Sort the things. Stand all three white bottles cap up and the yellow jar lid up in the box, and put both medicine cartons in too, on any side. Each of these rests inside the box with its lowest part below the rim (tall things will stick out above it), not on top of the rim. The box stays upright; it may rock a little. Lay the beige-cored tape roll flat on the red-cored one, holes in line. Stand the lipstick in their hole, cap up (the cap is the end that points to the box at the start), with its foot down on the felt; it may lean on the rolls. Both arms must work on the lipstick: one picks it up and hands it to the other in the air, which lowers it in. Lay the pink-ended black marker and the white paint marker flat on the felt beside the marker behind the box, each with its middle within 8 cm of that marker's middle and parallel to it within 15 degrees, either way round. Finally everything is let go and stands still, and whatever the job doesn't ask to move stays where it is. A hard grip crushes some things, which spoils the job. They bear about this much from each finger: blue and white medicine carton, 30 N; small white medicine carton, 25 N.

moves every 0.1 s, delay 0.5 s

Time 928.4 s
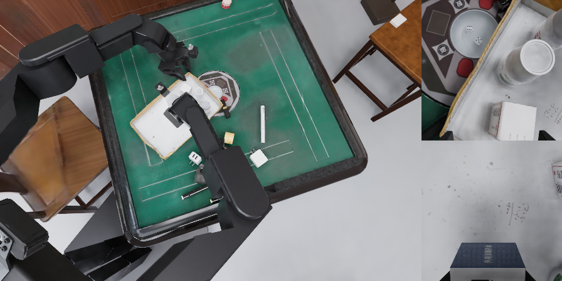C575 R473709334479593530570493571033e522640256 L480700365545587480473493404050e396636342

R489518495e492514501
R491516498e492513502
R491516500
R492513501
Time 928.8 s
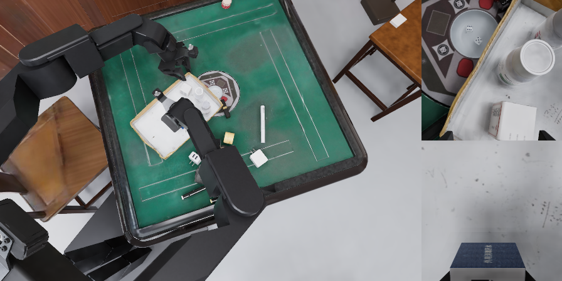C575 R470715331477594524567498574033e520643257 L480700365545587480473493404050e396636342

R492509501
R493509500
R495510500500499500500
R497511501
